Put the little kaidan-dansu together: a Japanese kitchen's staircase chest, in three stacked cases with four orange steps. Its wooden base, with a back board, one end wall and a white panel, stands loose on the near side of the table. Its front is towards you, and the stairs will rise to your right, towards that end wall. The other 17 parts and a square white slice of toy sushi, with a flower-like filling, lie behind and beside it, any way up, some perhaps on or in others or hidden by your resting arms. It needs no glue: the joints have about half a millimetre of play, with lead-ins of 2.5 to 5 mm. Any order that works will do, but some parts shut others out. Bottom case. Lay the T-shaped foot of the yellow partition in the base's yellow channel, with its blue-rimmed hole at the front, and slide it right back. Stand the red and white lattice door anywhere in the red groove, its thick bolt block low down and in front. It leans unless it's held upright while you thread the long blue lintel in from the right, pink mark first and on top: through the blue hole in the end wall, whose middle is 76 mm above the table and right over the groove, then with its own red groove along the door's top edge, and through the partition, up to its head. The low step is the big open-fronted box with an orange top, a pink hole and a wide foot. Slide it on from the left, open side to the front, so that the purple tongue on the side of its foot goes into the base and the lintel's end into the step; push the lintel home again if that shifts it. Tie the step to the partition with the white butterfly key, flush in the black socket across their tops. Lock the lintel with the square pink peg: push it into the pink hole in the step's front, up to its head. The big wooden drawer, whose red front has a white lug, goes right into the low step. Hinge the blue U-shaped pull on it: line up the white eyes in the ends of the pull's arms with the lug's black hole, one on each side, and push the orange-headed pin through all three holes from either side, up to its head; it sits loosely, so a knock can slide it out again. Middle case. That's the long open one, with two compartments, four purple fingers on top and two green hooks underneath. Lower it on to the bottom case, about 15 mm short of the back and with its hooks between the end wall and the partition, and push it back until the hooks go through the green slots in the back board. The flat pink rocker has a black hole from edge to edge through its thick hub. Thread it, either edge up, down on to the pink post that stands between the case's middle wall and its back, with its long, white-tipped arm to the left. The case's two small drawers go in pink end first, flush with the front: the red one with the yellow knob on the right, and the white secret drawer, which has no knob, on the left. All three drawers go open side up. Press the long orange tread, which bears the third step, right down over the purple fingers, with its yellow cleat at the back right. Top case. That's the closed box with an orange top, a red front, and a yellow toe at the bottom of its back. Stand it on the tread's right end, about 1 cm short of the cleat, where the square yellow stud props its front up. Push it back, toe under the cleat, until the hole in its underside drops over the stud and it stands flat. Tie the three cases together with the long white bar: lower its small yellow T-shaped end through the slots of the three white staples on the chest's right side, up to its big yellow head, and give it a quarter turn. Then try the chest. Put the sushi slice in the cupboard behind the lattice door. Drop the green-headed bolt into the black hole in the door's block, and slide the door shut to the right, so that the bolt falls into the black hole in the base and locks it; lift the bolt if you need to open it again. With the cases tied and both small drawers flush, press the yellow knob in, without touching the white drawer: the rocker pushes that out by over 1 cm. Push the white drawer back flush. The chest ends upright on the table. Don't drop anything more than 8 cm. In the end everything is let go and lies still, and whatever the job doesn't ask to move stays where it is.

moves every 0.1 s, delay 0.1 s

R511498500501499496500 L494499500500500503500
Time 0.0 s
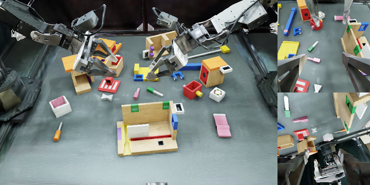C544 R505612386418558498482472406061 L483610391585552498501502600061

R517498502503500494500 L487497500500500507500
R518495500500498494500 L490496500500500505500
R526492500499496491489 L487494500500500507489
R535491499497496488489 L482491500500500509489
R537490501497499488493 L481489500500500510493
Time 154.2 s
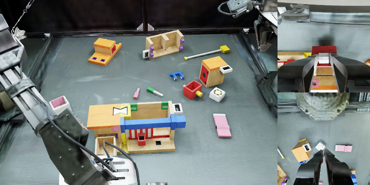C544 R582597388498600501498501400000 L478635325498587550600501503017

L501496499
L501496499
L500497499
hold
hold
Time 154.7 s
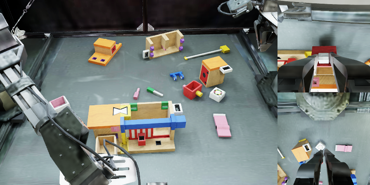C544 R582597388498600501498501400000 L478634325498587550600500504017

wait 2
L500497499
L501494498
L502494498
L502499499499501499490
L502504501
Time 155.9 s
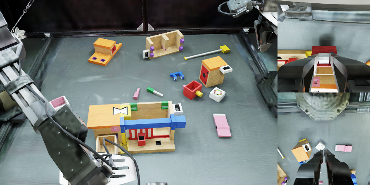C544 R582597388498600501498501400000 L478634325499587549600499503017

L500506505
L500504503
L499503503
L499502503
L500503502
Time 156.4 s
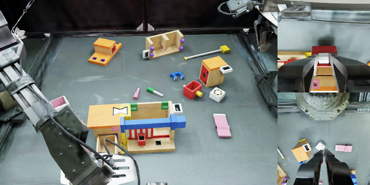C544 R582597388498600501498501400000 L478635326499587549600500503017

L500502502
hold
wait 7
L500500501
L500500503501500500490
L500500505
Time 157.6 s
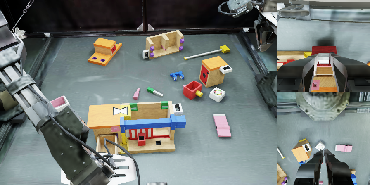C544 R582597388498600501498501400000 L478636327499587550600500503017

L500499506
L500499507
L501499508
L501499509
L500499510
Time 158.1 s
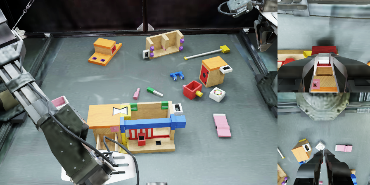C544 R582597388498600501498501400000 L478636329499586550600500502017

L500499509
L501499509
L502499510
L502500510
L502499511
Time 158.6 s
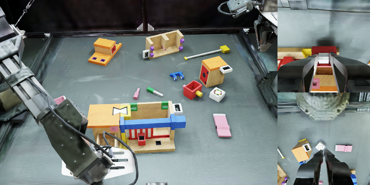C544 R582597388498600501498501400000 L478636331499587550600500502017

L502499511
L501499510
L502499511
L502499512
L502500511
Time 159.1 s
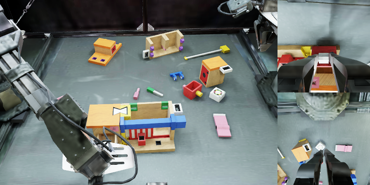C544 R582597388498600501498501400000 L477636334500587550600500501017

L502499513
L502499513
L502499513
L502500513
L502499513
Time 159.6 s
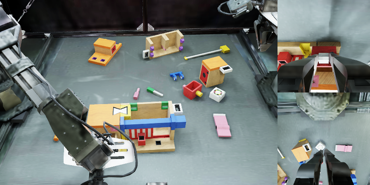C544 R582597388498600501498501400000 L477636337499587550600500501017

L502500511
L502499511
L501500511
L501499510
L501499510
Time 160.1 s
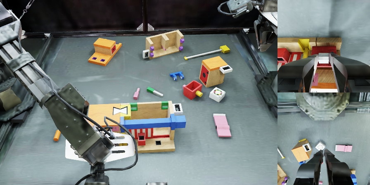C544 R582597388498600501498501400000 L477636341499587550600500502017

L501500510
L501499510
L501500509
L501500509
L501499508
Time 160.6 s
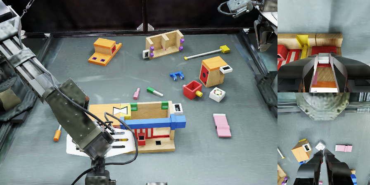C544 R582597388498600501498501400000 L477636344499587550600500502017

L501499509
L501500507
L501500506
L501500506
L502500505
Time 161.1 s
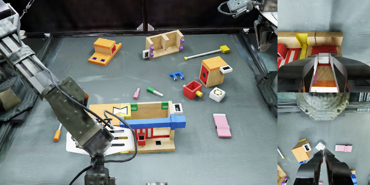C544 R582597388498600501498501400000 L477636345499587549600500501017

L502500505
L502500505
L501500505
L501500505
L501500505
L500500500500500500490
L500500500
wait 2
L500500500500500500516
L500500500500500500516
